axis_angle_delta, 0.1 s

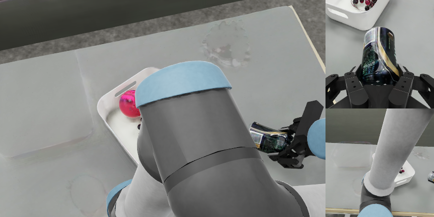R 145 -422 102, 47 32 -82, 56 -83 0, 62. Camera -56 24 1050, 40 -23 -89, -50 -87 0

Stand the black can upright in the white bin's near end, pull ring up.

position: 1.7 3.0 5.1; rotation: -0.57 0.82 0.00 16.0; gripper: 2.2
